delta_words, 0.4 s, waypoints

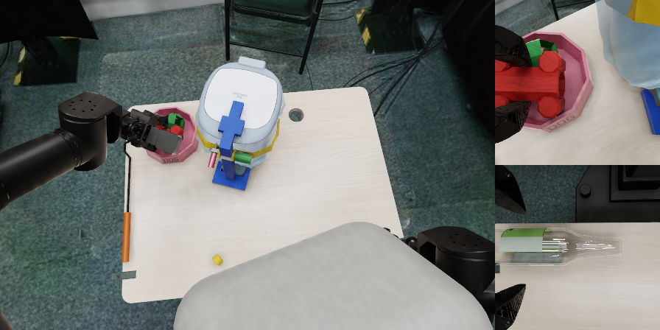R 329 847 20, 0 100 1, -11 -1 99, 92. L -254 845 373, 13 95 28, -39 31 -87, 46. Camera 914, 0 95 31, 100 0 0

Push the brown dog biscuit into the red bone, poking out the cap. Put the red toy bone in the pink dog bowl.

R right 1 down 31 near 3 tipaway 0 close 3 L right 1 down 22 away 3 tipaway 0 close 46
